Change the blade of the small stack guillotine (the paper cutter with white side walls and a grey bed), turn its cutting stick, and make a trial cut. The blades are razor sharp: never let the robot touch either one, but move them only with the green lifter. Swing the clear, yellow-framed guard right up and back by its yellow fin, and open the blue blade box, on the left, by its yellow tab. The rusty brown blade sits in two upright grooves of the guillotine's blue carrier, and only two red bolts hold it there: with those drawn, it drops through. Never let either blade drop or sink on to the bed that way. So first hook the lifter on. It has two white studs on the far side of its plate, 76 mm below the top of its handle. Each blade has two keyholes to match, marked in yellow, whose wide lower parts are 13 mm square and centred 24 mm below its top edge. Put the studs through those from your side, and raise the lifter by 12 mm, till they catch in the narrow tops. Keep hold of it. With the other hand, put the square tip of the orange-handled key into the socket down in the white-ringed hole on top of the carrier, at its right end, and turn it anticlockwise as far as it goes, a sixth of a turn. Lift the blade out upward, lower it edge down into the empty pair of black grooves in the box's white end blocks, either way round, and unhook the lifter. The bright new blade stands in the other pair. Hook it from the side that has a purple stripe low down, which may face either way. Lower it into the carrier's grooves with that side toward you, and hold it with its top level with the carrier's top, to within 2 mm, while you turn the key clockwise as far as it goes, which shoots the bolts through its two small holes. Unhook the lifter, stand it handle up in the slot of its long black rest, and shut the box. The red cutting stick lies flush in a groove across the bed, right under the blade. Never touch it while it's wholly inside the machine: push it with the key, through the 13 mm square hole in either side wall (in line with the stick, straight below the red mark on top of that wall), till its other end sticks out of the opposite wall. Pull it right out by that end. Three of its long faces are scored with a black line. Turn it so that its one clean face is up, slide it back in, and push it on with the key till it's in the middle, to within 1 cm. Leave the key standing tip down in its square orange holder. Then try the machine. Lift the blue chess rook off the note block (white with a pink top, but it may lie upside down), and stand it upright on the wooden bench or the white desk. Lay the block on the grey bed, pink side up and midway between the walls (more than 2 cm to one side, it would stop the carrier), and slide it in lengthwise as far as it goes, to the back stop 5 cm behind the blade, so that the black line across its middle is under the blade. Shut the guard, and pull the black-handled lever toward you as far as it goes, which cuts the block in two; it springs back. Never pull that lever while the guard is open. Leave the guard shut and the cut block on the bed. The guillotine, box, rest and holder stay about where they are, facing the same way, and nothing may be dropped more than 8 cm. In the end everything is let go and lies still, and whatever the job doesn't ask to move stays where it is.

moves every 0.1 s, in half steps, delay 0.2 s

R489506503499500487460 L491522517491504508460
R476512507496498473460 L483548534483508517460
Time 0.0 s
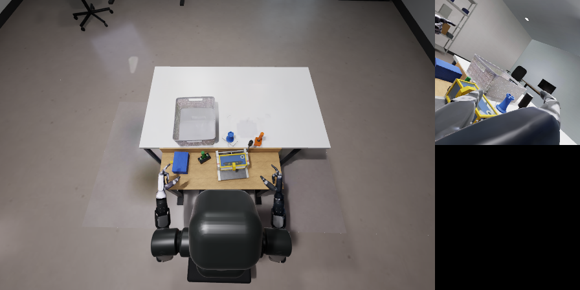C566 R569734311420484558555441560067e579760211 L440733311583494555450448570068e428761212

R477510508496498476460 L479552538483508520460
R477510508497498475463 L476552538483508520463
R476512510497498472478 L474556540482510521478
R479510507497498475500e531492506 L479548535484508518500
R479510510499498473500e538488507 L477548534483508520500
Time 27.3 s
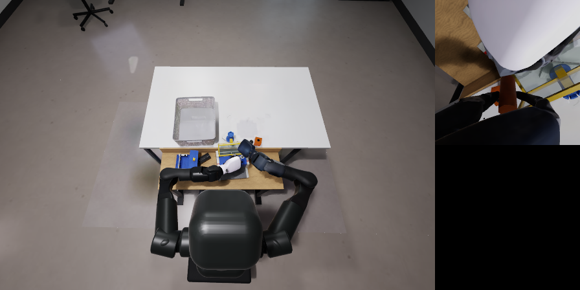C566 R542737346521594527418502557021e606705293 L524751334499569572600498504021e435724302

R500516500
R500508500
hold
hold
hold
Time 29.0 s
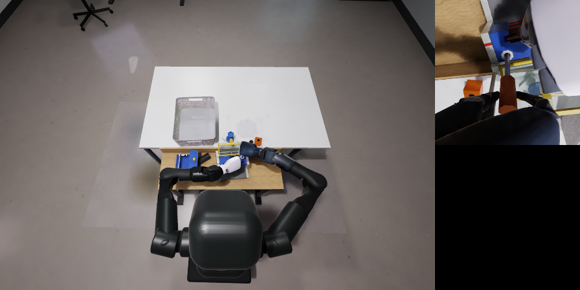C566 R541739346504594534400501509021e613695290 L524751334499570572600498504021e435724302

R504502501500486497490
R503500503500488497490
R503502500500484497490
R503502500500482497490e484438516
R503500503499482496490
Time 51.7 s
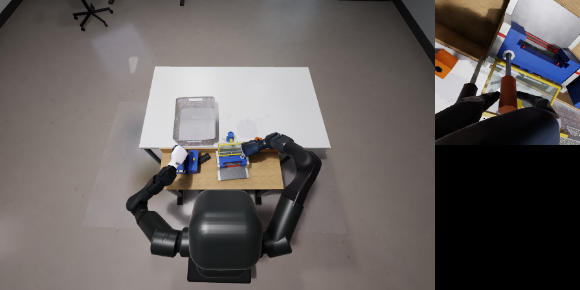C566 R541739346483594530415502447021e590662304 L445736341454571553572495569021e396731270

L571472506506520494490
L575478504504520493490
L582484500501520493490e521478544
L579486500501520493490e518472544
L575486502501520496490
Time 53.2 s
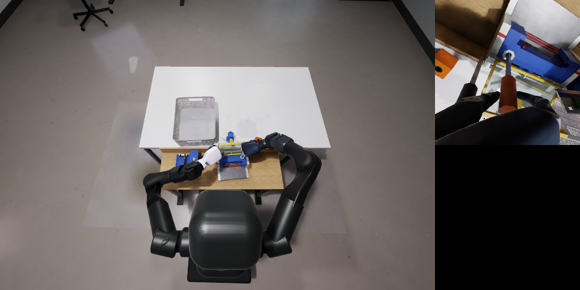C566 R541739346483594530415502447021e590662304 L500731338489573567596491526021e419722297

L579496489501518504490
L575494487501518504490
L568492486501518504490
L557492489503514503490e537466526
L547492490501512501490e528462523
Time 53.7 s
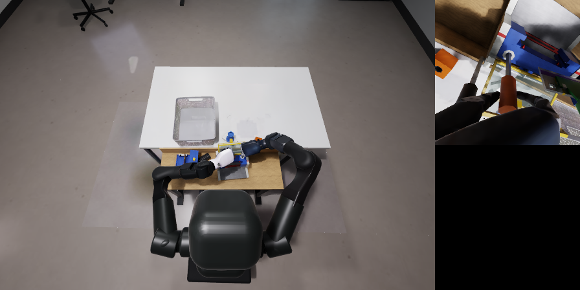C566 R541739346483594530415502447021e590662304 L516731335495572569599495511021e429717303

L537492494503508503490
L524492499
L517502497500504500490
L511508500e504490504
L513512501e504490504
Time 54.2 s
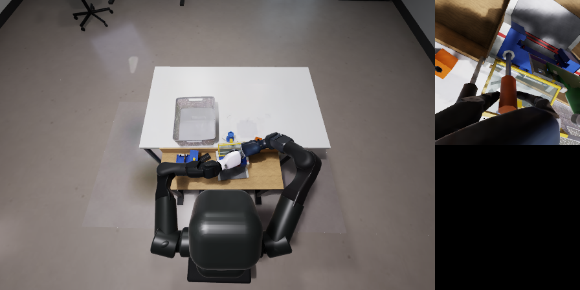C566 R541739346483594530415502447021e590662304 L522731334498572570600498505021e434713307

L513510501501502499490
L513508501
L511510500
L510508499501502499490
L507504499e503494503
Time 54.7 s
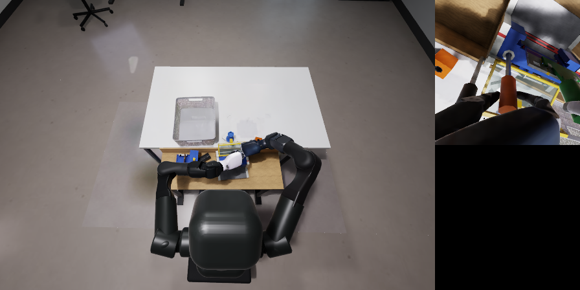C566 R541739346483594530415502447021e590662304 L524733334498571571600499504021e435712307

L504502501e503494503
L503498503
L503496503
L503496503
L503498503
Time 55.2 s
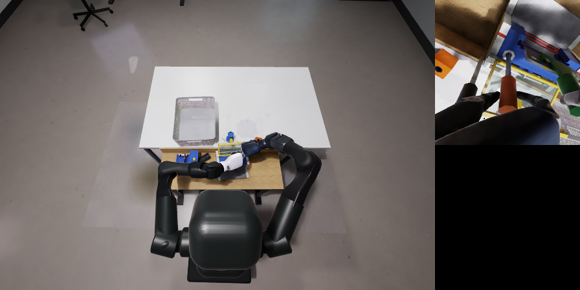C566 R541739346483594530415502447021e590662304 L525734333499571571600499503021e436712307

hold
hold
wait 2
L500506497507498499490
L500514494511498497490
L501520487
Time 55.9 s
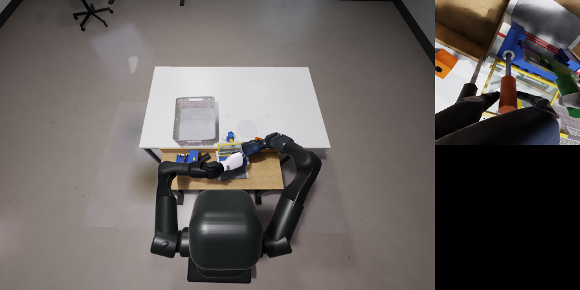C566 R541739346483594530415502447021e590662304 L525733335499568573600497504021e436712307

L499524490
L499518499
L500516500
L499518499
L500518497
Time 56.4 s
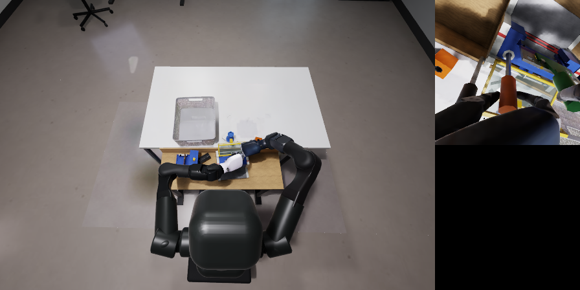C566 R541739346483594530415502447021e590662304 L525737334499567574600497504021e435715306

L500518497
L500514497
L500508497
L500504497
L500504497
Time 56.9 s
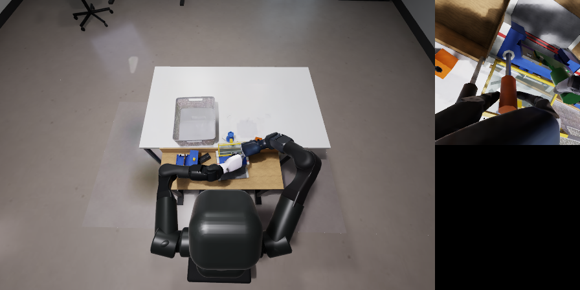C566 R541739346483594530415502447021e590662304 L525739334499567574600497504021e435717305

L500504497
L501504499
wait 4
L500510500
L500522500
L500528500
L499530499
L500528500
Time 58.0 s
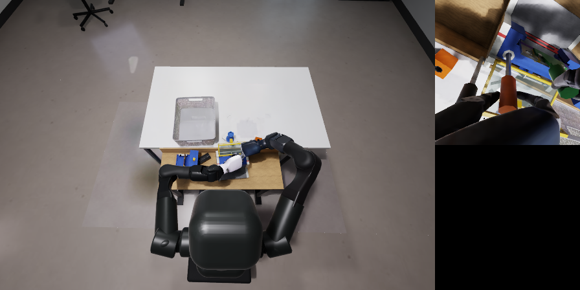C566 R541739346483594530415502447021e590662304 L525743334499567574600497504021e435719304

L500528500
L500526500
L500522500
L500518500
L500516500
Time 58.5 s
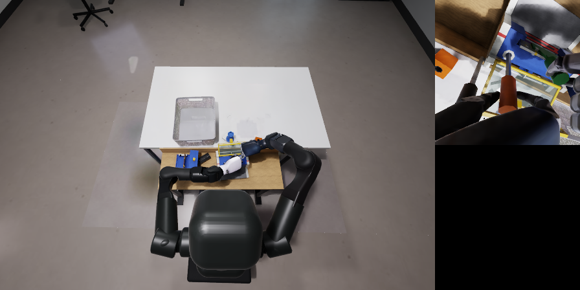C566 R541739346483594530415502447021e590662304 L525748334499567574600497504021e435722303

L500516500
L500516500
L500512500
L500506500
hold
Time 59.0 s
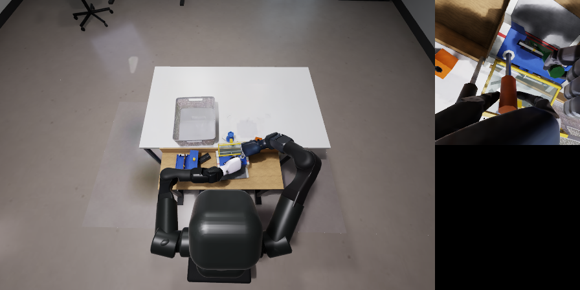C566 R541739346483594530415502447021e590662304 L525752334499567574600497504021e435724302

hold
hold
L500496500
L500492500
L499494501
L500496500
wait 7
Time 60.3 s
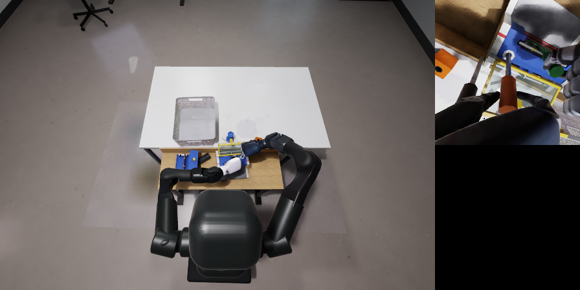C566 R541739346483594530415502447021e591662303 L525752334499567574600497504021e435724301

hold
L499502501
L499506501501500501490
L500506500
L500506500
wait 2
R500500500500518500490
R501500501500534500490
R504500499501538499490
R504500496500538500490
R506500494500540500490
R506502494500540500490
R504502493500538500490
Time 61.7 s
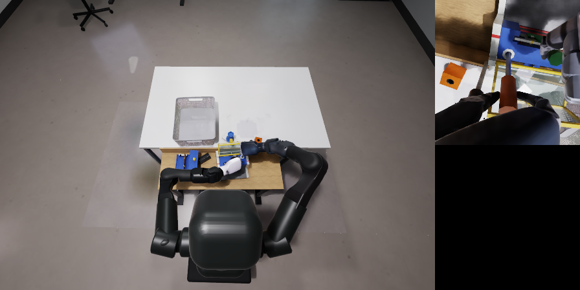C566 R541739347496594534402502482021e595659300 L525752334499567574600497504021e435724302

R504504493500538500490
R503504494499538499490
R501504493499538499490
R501504493499522499490
R500504492
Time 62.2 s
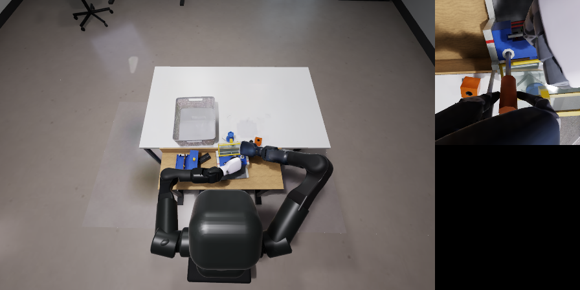C566 R542739346507594534401502514021e598658298 L525752334499567574600497504021e435724301

R501504496
R501504496
R501504496
R501504496
R501504496
R500504497
R500504497
R500502497
R500502497
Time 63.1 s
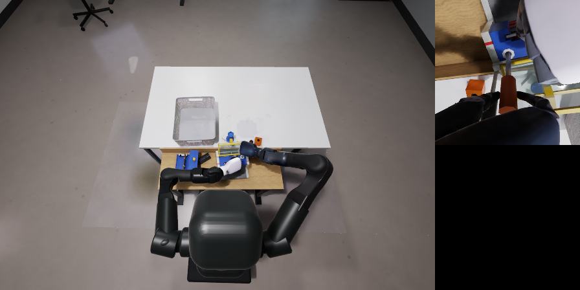C566 R542739346508594534401502516021e599660298 L525752334499567574600497504021e435724301

R500502497
R500502497
Re521522493
R500502497e540544486
R506506497e550558482
R507506499e548566480
R507504499e547572479
R510506499e544580476
R511506500e540586477
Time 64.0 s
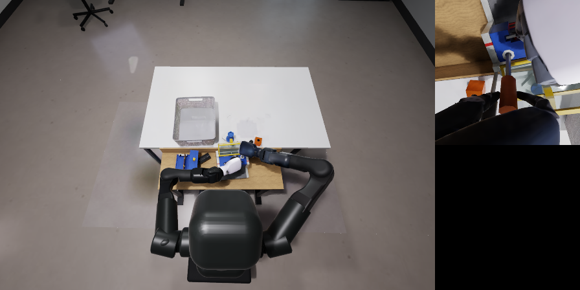C566 R541739346508594533401502516021e606670295 L525752334499567574600497504021e435724301

R510504501e535594476
R511504503e531602475
R511504503e526610475
R511502503e518618473
R510502501e511600477
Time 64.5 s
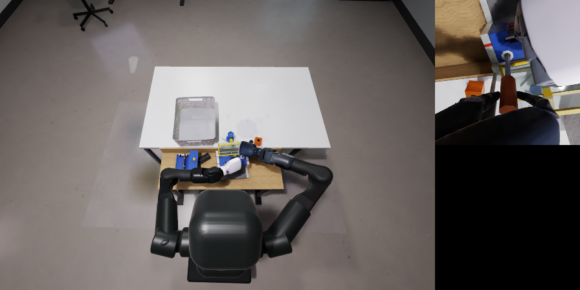C566 R541739346507594533401502516021e611682292 L525752334499567574600497504021e435724301

R510502501
R510502501
R508498503e503538492
R507496504e503536492
R508500503
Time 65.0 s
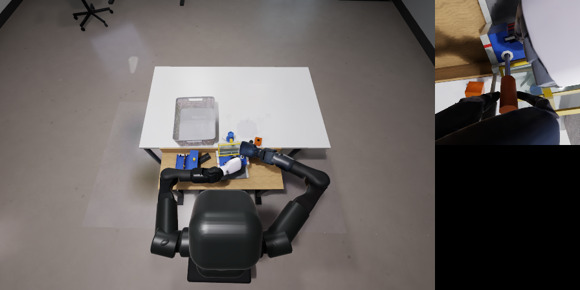C566 R541739346506594533401501516021e613691290 L525752334499567574600497504021e435724301

R510498504
R510496504
R510496504
R510496504
R510496504
R510496504
R510496504
R510496504
R510496504
R510496504
R510496504
R510496504
R510496504
R510496504
R511496506
R511496506
R510496504
R510496504
R511496506
R511496506
R511496506
R511496506
R511496506
R510496504 L500498500
R511496506 L500496500
R511496506
R511496506
R511496506
R511496506
R511496506
R511496506
R511496506
R511496506
R511496506
R511496506
R511496506
R511496506
R511496506
R510494504503516497490
R508494503501532499490
R508494503501538499490
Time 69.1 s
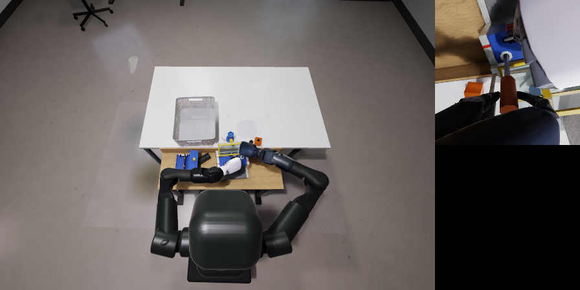C566 R541739346508594533403500523021e612694291 L525752334499567574600497504021e435724301

R508494503503538497490
R508494503501540499490
R507494504501540499490
R507494504500530500490
R507494504500520500490
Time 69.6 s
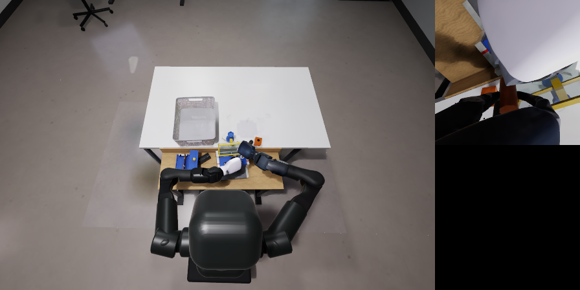C566 R541739345518594530414500551021e609698293 L525752334499567574600497504021e435724302

R508494506499518501490
R510494504499520501490e484558496
R510494504499520501490e483564494
R508496503499520501490
R510496504499520501490
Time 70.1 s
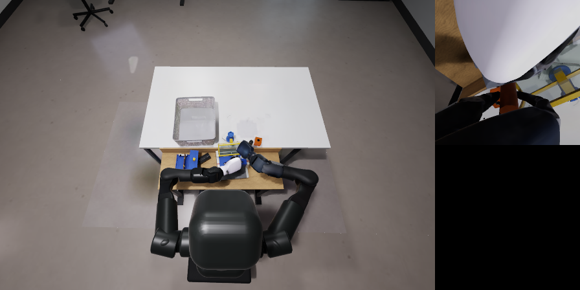C566 R541739345522593528420500560021e606702294 L525752334499567574600497504021e435724302

R510494504499522504490
R513494504499522504490e480552494
R513494504497522503490e479558493
R513496504497516503490
R514496503496512504490
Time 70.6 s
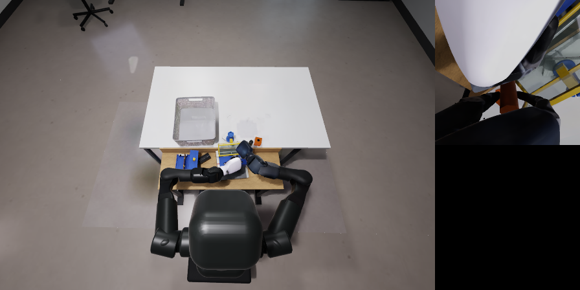C566 R540739345526593527428500569021e602707295 L525752334499567574600497504021e435724302

R517494503496498504490
R518494504496488504490
R524494504497486503490 L500506500
R528492506497488500490 L501512499
R532492510497494500490 L499514499
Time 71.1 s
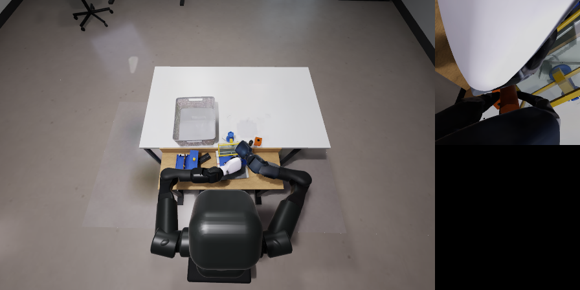C566 R539739345521593528420500560021e603708294 L525752334499567574600497504021e435724301

R534490511 L500516500
R534490511500510500490 L500520500
R530490510500510500490 L500516500
R530488510500510500490 L497512500
R530488510501510499490 L499506499
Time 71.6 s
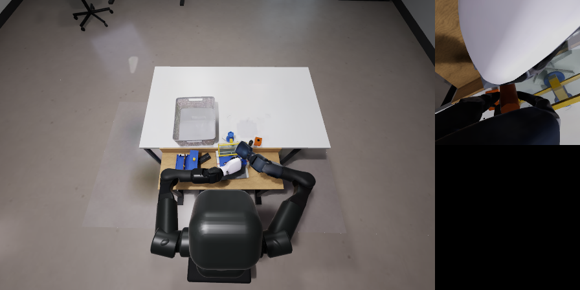C566 R539740345519594529416500554021e605707293 L525754334499566575600497503021e435725301

R530488510501510499490 L500506500
R531490511500510500490 L500506500
R531490511500510500490 L499506499
R531490511500510500490 L499504499
R530488510500510497490
R528488511500510497490
R530488513500510497490
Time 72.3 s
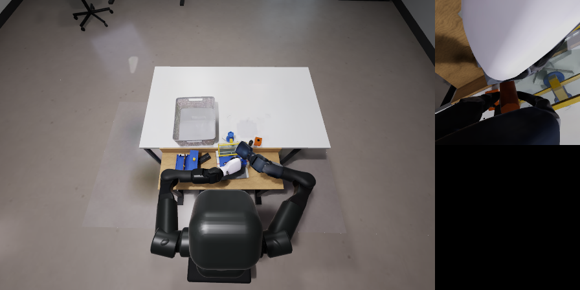C566 R539740344518594529415500553021e606707293 L525754334499567575600497504021e435726301

R530488513500510497490
R528490511500510500490
R531490511500512500490
R530490513501512499490
R535488516500510497490
R540486517500510497490
R545484520500510497490
R551482523500512497490
R548484523501514499490 L500500494
R544484521503514497490 L501498487
R542484520503514497490 L500500489
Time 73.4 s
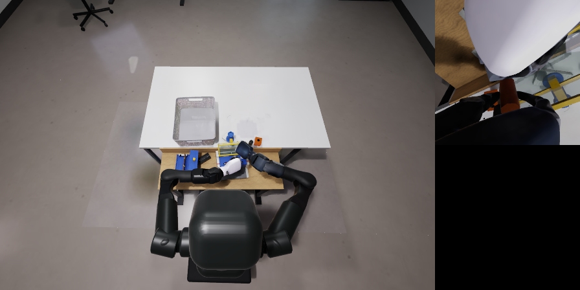C566 R539739345517594528414500551021e606706292 L525755334499567575600497504021e435726300

R542484520501514496490 L504498487
R542486520501514496490 L503500486
R542486520503514497490 L503500486
R542486520504514496490 L503500486
R542484520504514496490 L504500484
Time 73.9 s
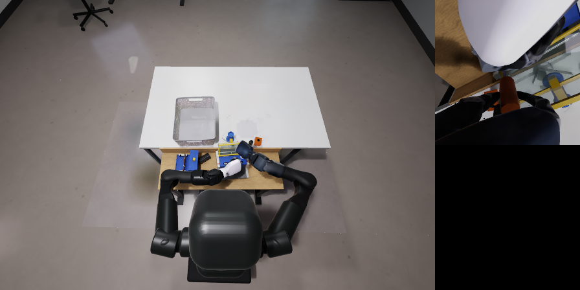C566 R539739345517595528414500552021e606706292 L525755331499567575600497504021e436727300

R542486517501514496490 L506500486
R542486517501514496490 L504500490
R542486520501514496490
R542486520503514497490
R542486517503514497490
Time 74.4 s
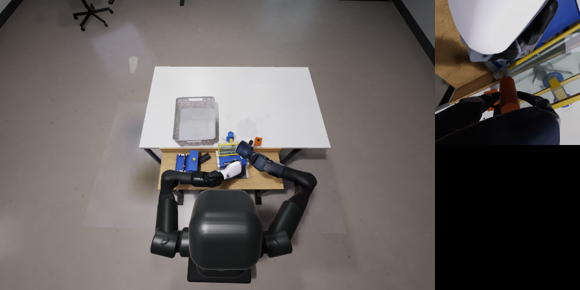C566 R539739345517595528414500552021e606706292 L526755329499567575600497504021e436727300

R541486519501514496490
R541486519501514496490
R541486519501514496490
R544486519501514496490
R544486519503514494490
R541486519501514496490
R541486519501514496490
R542486517501514496490
R544486519501514496490
R500500500500500500490
hold
R508496503
R516492507500506500490
R518492507500506500490
R518492507500506500490e507492496
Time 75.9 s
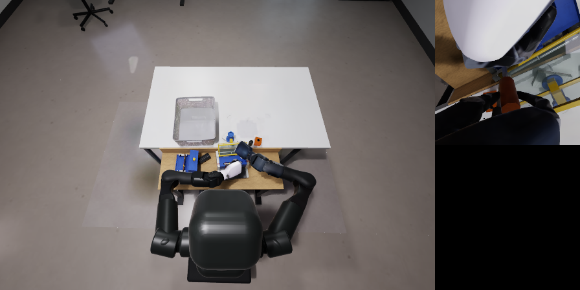C566 R538740344517594528414500550021e606706293 L526755329499567575600497504021e436727300

R518492507500506500490
R520482511500508500490e497530489
R520480511503508500490e496540487
R517492509503508500490
R520492509500508500490
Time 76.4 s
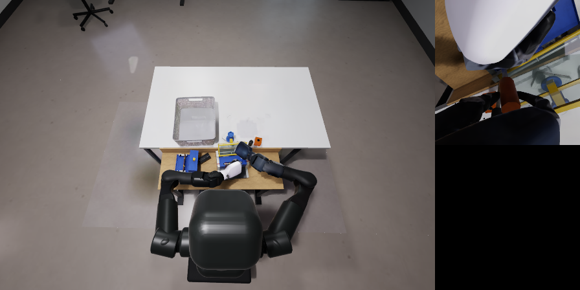C566 R538740344517594528413500550021e606705293 L526755329499567575600497504021e436727300

R520488511500508500490
R518488510501508501490
R518488510501508501490
R520488511500508500490
R520488511500508500490
R518488510500508500490
R518488510501508501490
R518488510501508501490
R520488511500508500490
R520488511500508500490
R518484510501508501490
R518480510501508501490
R520476511501508501490
R521474513501508501490
R520478511501508501490
R520480511503508500490
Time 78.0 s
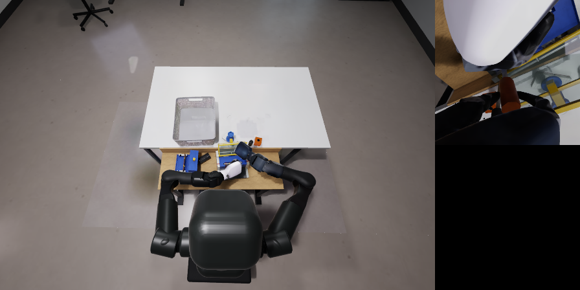C566 R538740344516595528413500550021e606706293 L526755329499567575600497504021e436727300

R520480511503508500490
R520482511503508500490
R520482511501508501490
R521482513501508501490
R520482511501508501490
R521484510501508499490
R520482511501508499490
R520482511501508501490
R521484513501508501490
R521484513501508501490
R521486510500508500490
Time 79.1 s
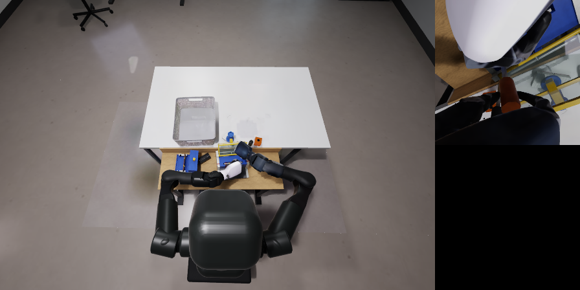C566 R537739344517595528413501550021e606706293 L526755329499567575600497504021e436727300

R521486510500508500490
R521484510501506501490
R521484510501506501490
R521486510501508499490
R521486510501508499490
R520484511501508501490
R520484511503508500534 L493478482500500497490
R520486511503508500534 L485454465500500492490
R521484513503508500523 L489464472499500493490
R518454521507508504506 L470468496499496493490
R515442521507508504500 L452462506497494492490
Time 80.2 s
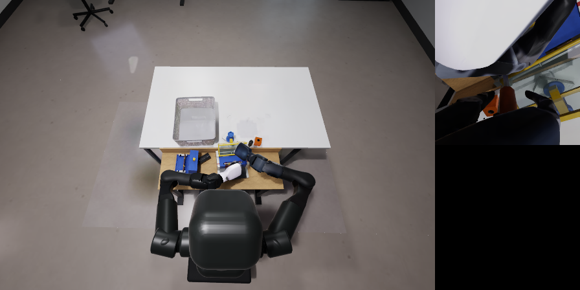C566 R538742342518595525413503549045e605707293 L525749324502566575600493503021e433727299

R508438520508506503500 L438450508497492489490
R507442521510504504500 L456468507499492493490
R504444518513498504500 L453478518500490497490
R506446517516494501500 L443480525501488499490
R504442516516492501500 L429476534504484499490
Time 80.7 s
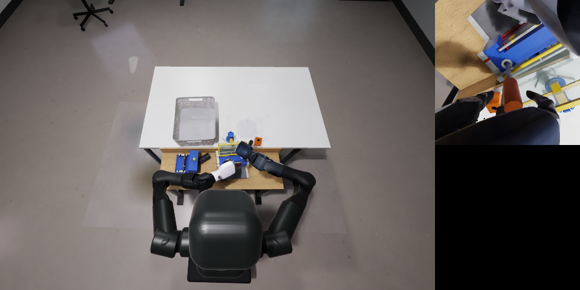C566 R539738342519595524413505550045e606705293 L515741325502567574599487509021e424724298

R506446517514496503500e513468499 L452484522503490500490
R506452517517494503500e516472496 L452494525500488503490
R507454518520490500500 L442498532501486504490e465498482
R506456517520488500500 L431498541504482504490e459498476
R507460516516494501500 L452502528501488504490
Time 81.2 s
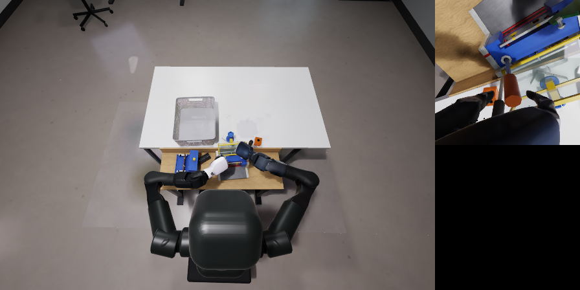C566 R538734342518593531409504541045e608702293 L502736332494565576597486519021e415721296

R507460516516492501500 L453510530501488504490
R506460514518488499500 L446514537501484507490
R506462514518488499500 L435522545500480508490
R507462516516492501500 L455514531501488504490
R507464516511500503500 L459522530500488506490
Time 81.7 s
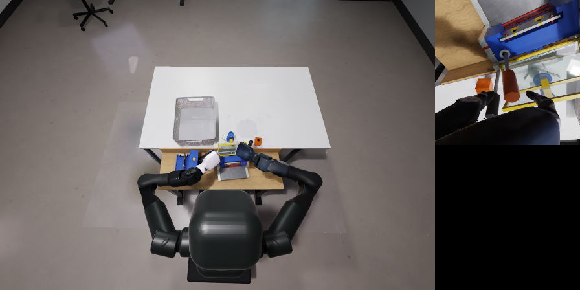C566 R538733342516590540405504529045e610700291 L489739340482564575595491531021e409720292

R508466517511504503500 L455534534497484506490
R506466517511504503500 L448542541497480506490
R506466517510504504500e506482500 L465528527499488504490
R506466517510504504500e506480500 L476536518497492503490
R506470514508502503500 L483544517497492500490e504528484
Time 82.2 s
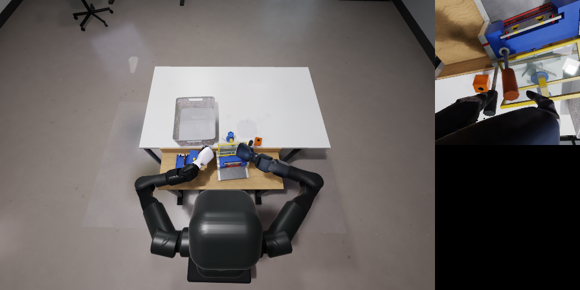C566 R538732342515590542404503528045e611699291 L479746348470564571590495542021e407722289

R500482508 L482550518496490501490e507532484
R500494503 L489542511494494500490
L494532506
L499526501
L501524499
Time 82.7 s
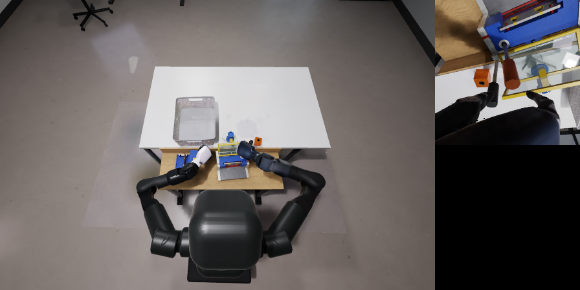C566 R539729344515588545404501529045e611698291 L476756351466565568588496547021e407726287

L501520499
L500518500
L500516500
L500518500
Re500488503 L501514501e506518489
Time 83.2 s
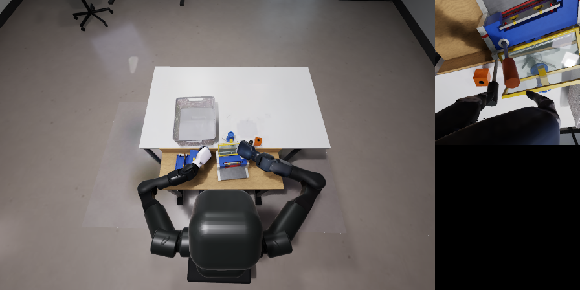C566 R539729344514588545404501529045e611697291 L476760351466565568588496547021e408729285

Re500488503 L500510500e506514492
R501494501 L501504499
hold
hold
hold
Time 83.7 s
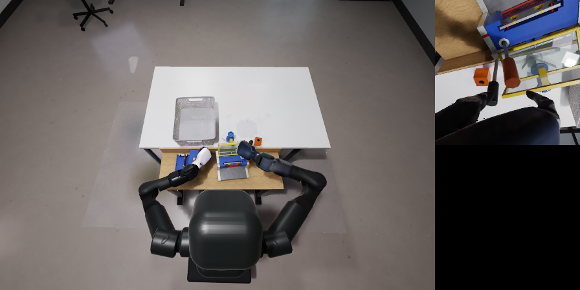C566 R539728344515588545404501529045e612696291 L476762351466566567588496548021e408731284

hold
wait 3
R493522501497496500500 L500514500
R489544503496492499500 L500528500
R492550503496494499500 L499534499
R492552497496496499500 L499530496
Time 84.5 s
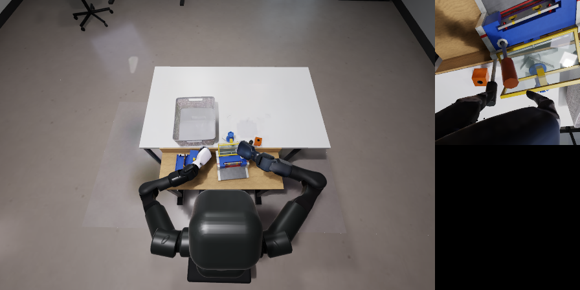C566 R538730344513588546404501527045e611697291 L476763352467565568588496547021e409731284

R494546497 L499526499
R496544496 L500524497
R497530497497498500460 L500524497
R499516496497500500460 L499524499
R506506500499500499475e504490499 L500516500e504518487
